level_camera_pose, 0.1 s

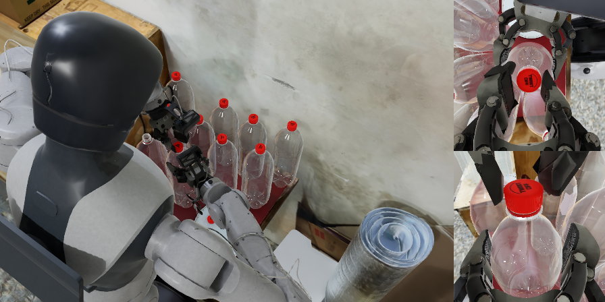R -145 1089 729, -62 8 78, 78 0 63, 87. L -146 1028 727, 39 87 -31, -63 0 -77, 28. Camera 1356, 0 82 57, 100 0 0
R464772432438508578578500563087 L464757432539587469437500423028

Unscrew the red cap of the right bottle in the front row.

R464772432443507582582499557074 L463757431543587475450500414000
